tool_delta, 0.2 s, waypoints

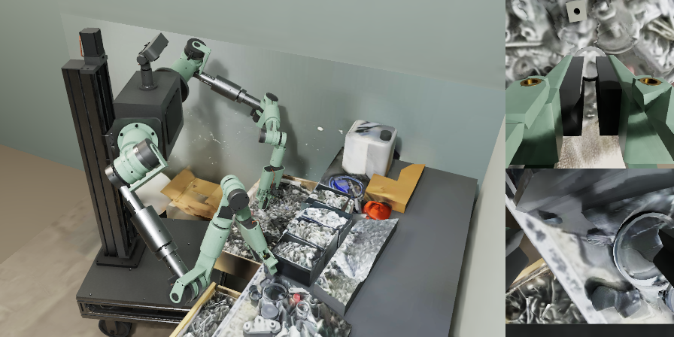R 42 1134 1112, 31 95 -1, 51 -18 -84, 75. L 44 1318 1651, -22 98 -1, -80 -19 -57, 7. Camera 1190, 0 56 83, 100 0 0

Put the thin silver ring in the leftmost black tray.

R500500500 L500502486500503499497
